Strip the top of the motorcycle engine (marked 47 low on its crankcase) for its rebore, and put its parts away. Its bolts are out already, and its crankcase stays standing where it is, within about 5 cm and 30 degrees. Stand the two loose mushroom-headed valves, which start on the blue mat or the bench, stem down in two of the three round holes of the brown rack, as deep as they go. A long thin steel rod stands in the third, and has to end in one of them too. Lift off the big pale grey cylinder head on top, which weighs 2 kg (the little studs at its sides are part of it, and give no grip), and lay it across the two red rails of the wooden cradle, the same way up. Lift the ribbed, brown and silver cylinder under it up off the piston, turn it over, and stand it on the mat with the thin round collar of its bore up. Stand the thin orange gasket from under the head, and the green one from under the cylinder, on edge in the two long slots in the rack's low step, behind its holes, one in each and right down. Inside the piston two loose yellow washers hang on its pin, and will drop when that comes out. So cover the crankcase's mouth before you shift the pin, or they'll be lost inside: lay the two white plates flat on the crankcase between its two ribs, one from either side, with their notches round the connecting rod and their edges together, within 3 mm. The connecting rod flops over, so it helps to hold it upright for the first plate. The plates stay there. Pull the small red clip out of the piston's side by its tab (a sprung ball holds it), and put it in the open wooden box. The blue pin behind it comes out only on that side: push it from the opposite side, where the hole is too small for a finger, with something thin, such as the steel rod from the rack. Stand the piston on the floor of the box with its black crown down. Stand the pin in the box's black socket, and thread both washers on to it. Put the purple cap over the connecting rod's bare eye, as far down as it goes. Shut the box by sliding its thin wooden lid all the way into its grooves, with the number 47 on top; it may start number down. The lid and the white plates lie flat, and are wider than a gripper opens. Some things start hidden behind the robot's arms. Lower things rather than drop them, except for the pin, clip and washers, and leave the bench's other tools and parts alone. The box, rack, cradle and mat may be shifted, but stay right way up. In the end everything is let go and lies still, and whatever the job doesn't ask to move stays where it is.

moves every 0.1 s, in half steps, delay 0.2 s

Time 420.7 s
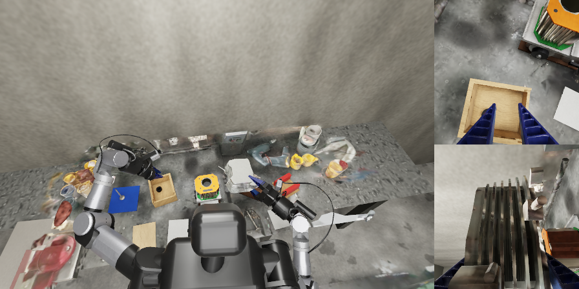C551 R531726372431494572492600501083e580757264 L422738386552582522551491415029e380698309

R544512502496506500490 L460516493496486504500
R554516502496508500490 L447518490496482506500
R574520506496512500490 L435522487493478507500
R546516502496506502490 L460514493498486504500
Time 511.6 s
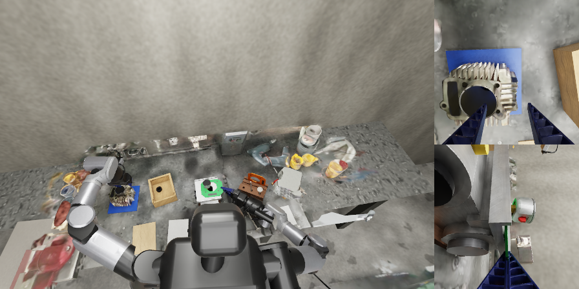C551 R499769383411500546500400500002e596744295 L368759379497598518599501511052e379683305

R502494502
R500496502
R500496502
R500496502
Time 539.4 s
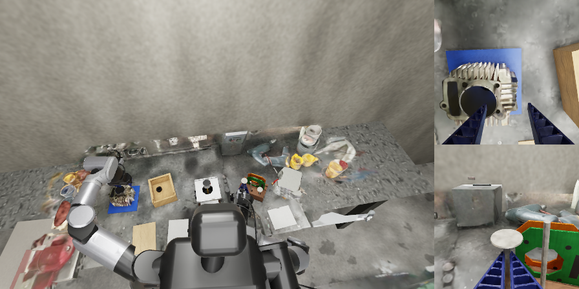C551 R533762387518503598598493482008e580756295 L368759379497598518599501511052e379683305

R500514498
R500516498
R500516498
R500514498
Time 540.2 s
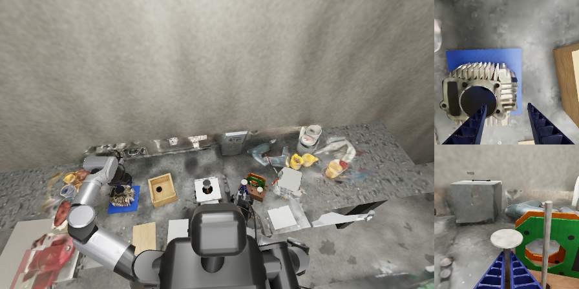C551 R533766387518503598598494482008e580756294 L368759379497598518599501511052e379683305

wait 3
R500500500500500500515
R500500500500500500515
R496496476500500500511
R491494457
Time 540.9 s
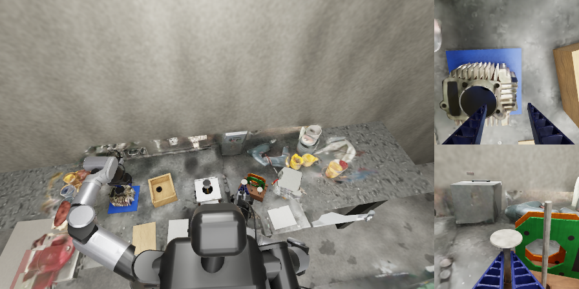C551 R533766387518502598598494482015e580757294 L368759379497598518599501511052e379683305

R490496455
R492498473
R494474475500500500518
R495448467500500500518
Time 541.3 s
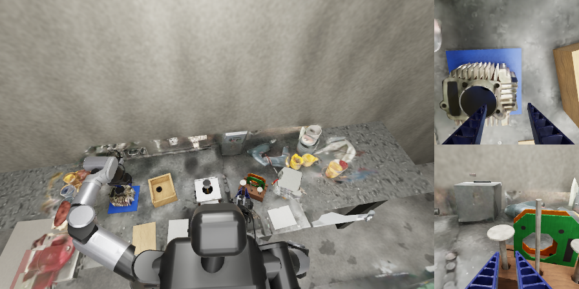C551 R532765380519502598598494482021e580757291 L368759379497598518599501511052e379683305

R494464477500498502510
R497490492
hold
hold
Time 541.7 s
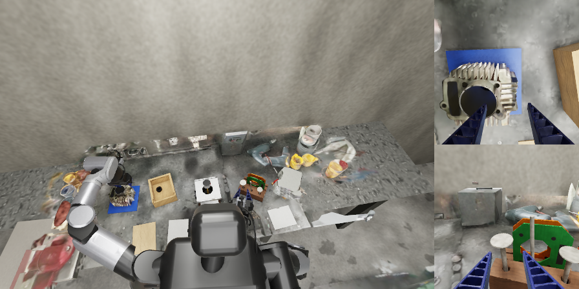C551 R531758376518502598598494482039e580758290 L368759379497598518599501511052e379683305

hold
R512498499500502494500e505500492
R544486500504506476500e520494472
R585468497508510454500e540482447
R609456489509512437500e556470428
R612444481508512422500e561458421
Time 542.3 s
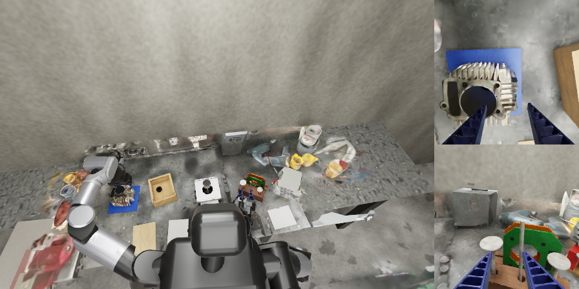C551 R538756376520498598596481480039e583756285 L368759379497598518599501511052e379683305

R596440476507510416500e556450422
R572442474506508420500e548448432
R548454476503506434500e536454449
R525472486501504460500e522470470
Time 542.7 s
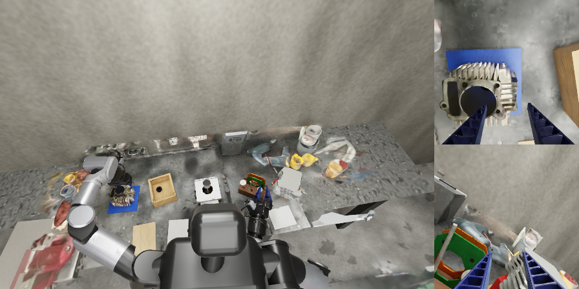C551 R558744372520479596569433471039e594748271 L368759379497598518599501511052e379683305

R510488495501500486500e507488487
R502496498
hold
hold
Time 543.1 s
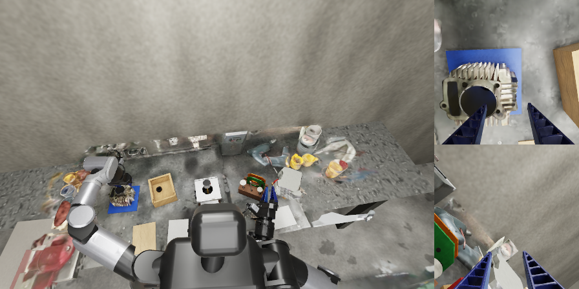C551 R563739369516474595550419470039e599743265 L368759379497598518599501511052e379683305

hold
R508516479495500492508
R517536457487500485508
R520550447481500482505
R518546445483498483510
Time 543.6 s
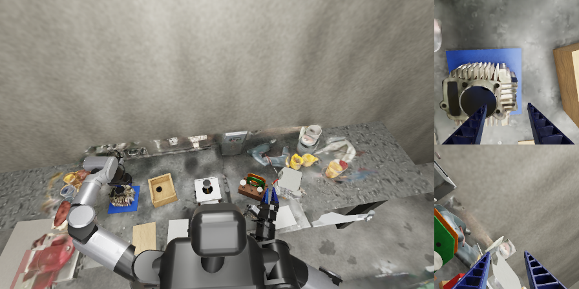C551 R564741367515476596547416472044e600740262 L368759379497598518599501511052e379683305

R516546445483500485509
R518546445481500484505
R519542441481500486512
R517538437483502487512
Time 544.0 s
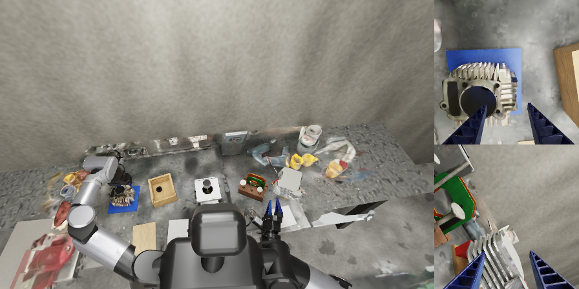C551 R568750356512486598536408482055e604731255 L368759379497598518599501511052e379683305

R515536439483504489506
R517534437481504490515
R517532435481504492515
R515530435481506492508
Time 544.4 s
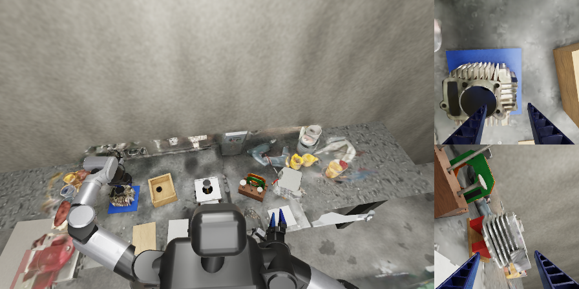C551 R571757345513495599528404492067e606724250 L368759379497598518599501511052e379683305

R513532437478506494516
R513536437474506496516
R512532445476504496509
R511544459472504498507
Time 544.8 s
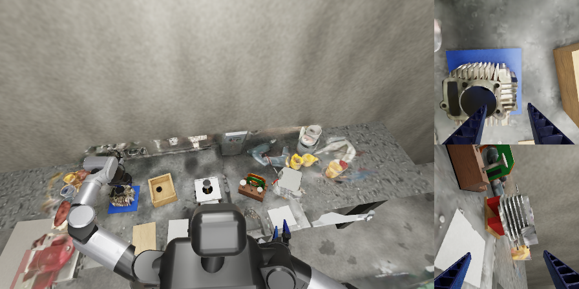C551 R574764330517511598523403507092e606717245 L368759379497598518599501511052e379683305

R511560467466504495506
R507566491468500493500
R505564508472498494500
R502546520482498495500
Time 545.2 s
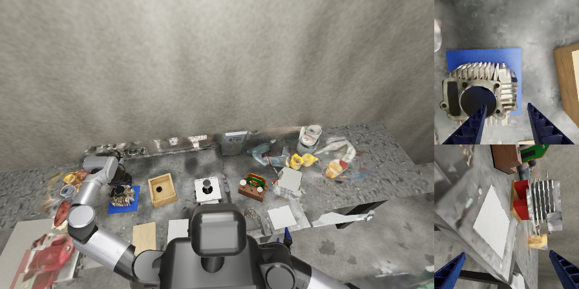C551 R577773322520528594521405524102e606712243 L368759379497598518599501511052e379683305

R500536520488498495500
R500532520490498495500
R503526518490500495500
R501520514492500497500
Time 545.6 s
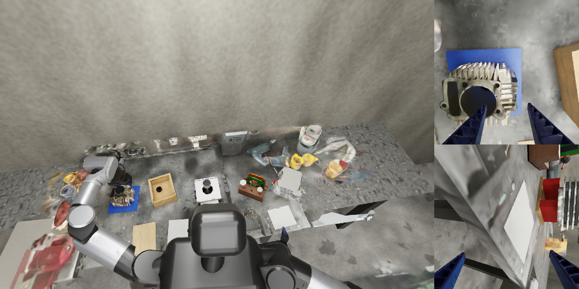C551 R577785324520544588516410541102e607715246 L368759379497598518599501511052e379683305

R499516514496498500500
R499514512496498498500
R501512508496500496500
R501512508496500498500
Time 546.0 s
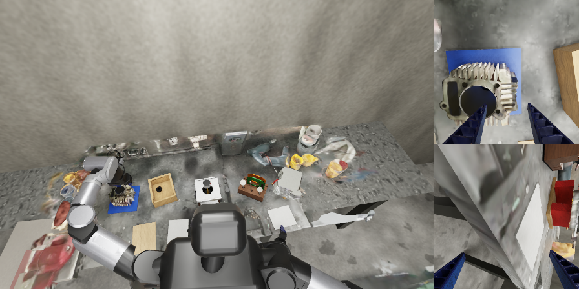C551 R577790327521548585514412546102e607718248 L368759379497598518599501511052e379683305

R503514508496500498500
R501510510496500498500
R500506506
R500500504
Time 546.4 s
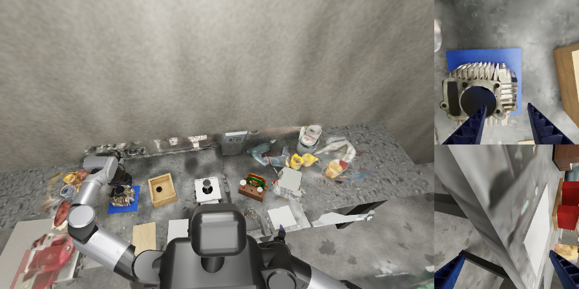C551 R577792328522551584512414549102e606720248 L368759379497598518599501511052e379683305

hold
hold
R500504502
R500508502
R502510502
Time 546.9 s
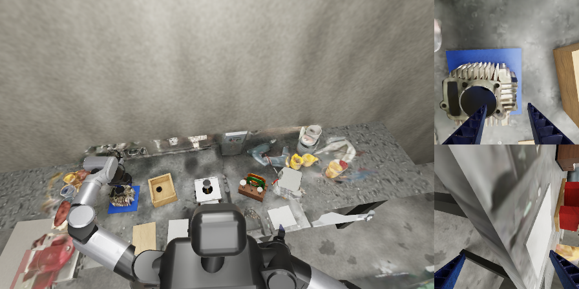C551 R577793329522551583512414549102e606721249 L368759379497598518599501511052e379683305

R502510502500498502500
R500510500
R502510500
R500510502
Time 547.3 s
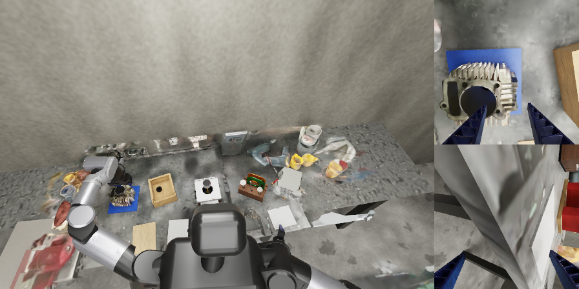C551 R577794329521551583513414549102e606721249 L368759379497598518599501511052e379683305

R500510502
R500510500
R500510498
R500510500
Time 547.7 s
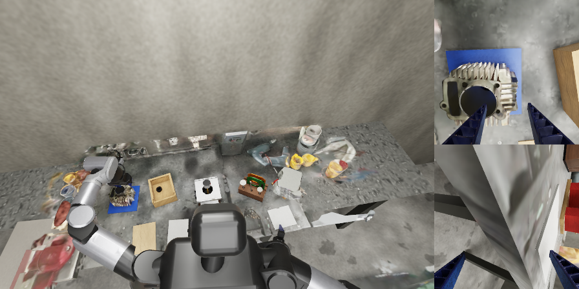C551 R578796329521551584512414549102e606722249 L368759379497598518599501511052e379683305

R498510500
R500500500
R500500500
hold
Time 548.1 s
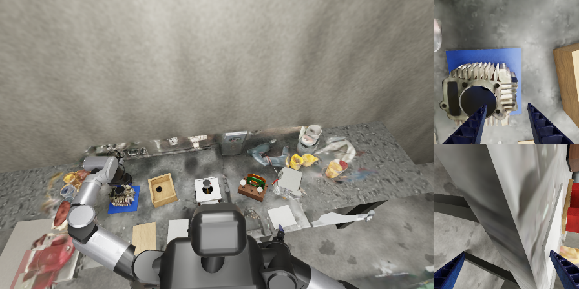C551 R578798329521550584512414549103e605723249 L368759379497598518599501511052e379683305

hold
R500504500
R500506500
R503504486
R504504474
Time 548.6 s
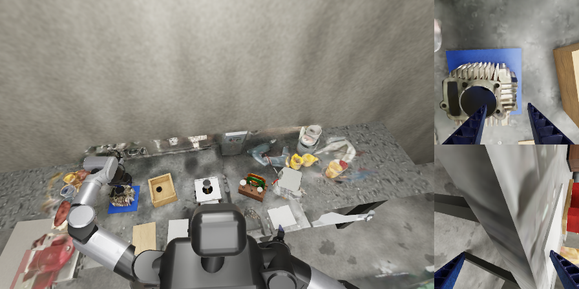C551 R578798329521551584512414549103e606723249 L368759379497598518599501511052e379683305

R505504468
R504504480
R503504482
R504504480
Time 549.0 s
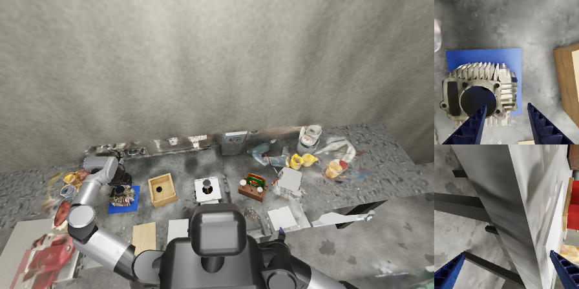C551 R578798326520550584513414549103e606721248 L368759379497598518599501511052e379683305

R506504478
R506504480
R504504480
R503504482
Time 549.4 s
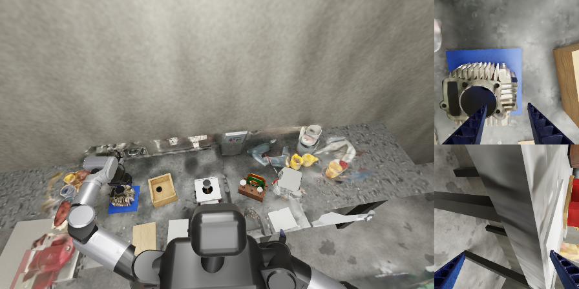C551 R579798323520550584513414549103e606720247 L368759379497598518599501511052e379683305

R503504486
R501504492
R500504494
R500504494
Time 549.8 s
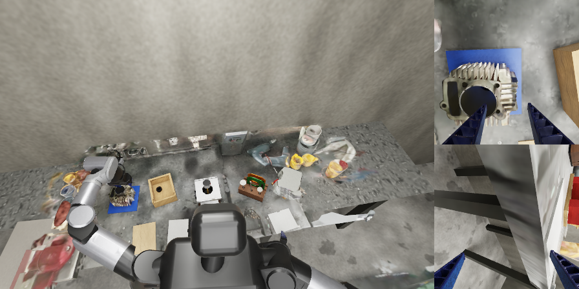C551 R579798321520550584512414549103e606719246 L368759379497598518599501511052e379683305

R500504494
R500504494
R500504496
R500504496
R500504496
R500492496
R500482496
R499484510
R496492522
R493496544
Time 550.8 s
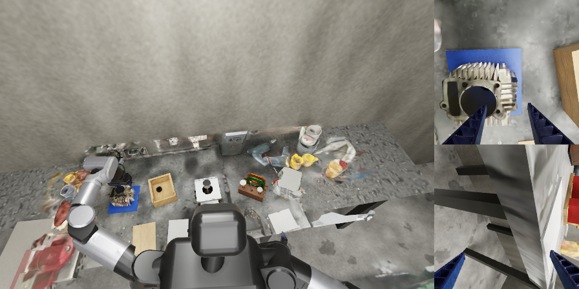C551 R579796320521552583512414550103e606718246 L368759379497598518599501511052e379683305

R489498557
R493504542
R498512520
R502510506
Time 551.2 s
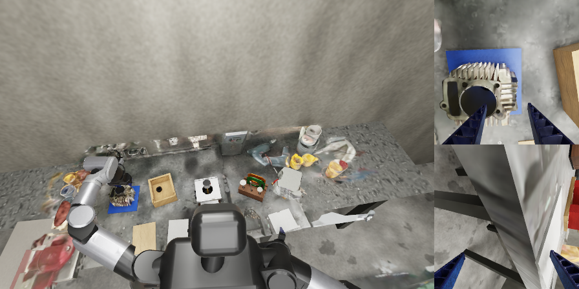C551 R578797327521552583512415551103e606721248 L368759379497598518599501511052e379683305

R500508502
R501506490
R504506480
R504506472
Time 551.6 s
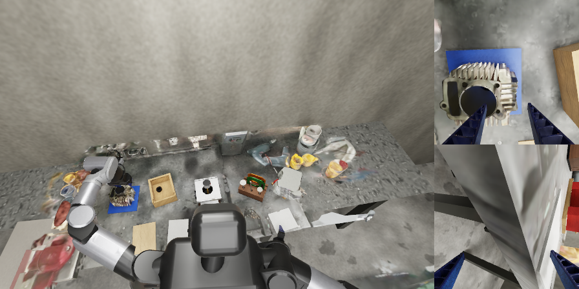C551 R578798329521550584512414549104e605723249 L368759379497598518599501511052e379683305

R504506470
R504506472
R504506476
R504506480
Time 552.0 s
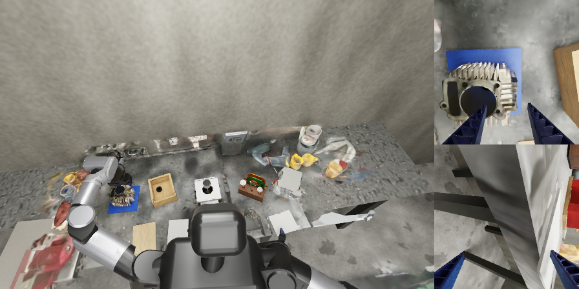C551 R578798325520550584512413548104e605721247 L368759379497598518599501511052e379683305

R504506480
R504506478
R504506478
R503506484
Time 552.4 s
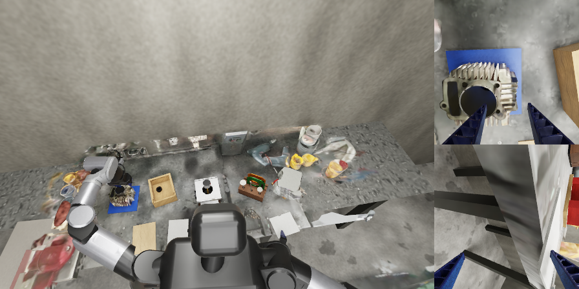C551 R579798322520550584512413548104e605720246 L368759379497598518599501511052e379683305

R503508490
R503506492
R503506492
R500506494
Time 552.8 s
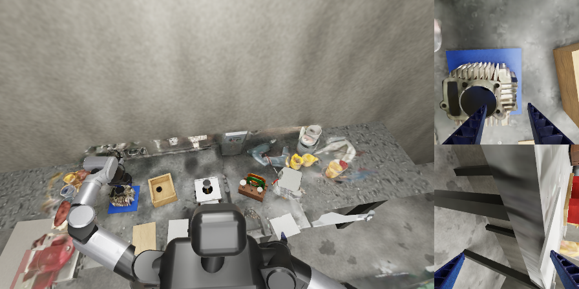C551 R579798320520550584512413548104e605719245 L368759379497598518599501511052e379683305

R500506494
R500506494
R500506494
R500506494
R500496494500502500500
R500484494
R498474500514504495480
R497468510529506488480
R497476508531510486469
R497474510533510487479
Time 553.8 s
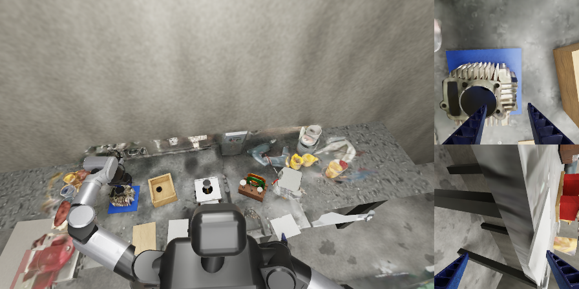C551 R579794319524544587511410542090e603721243 L368759379497598518599501511052e379683305

R497474510535508487469
R497474510533508485479
R497474512533510485469
R497472512535510487479
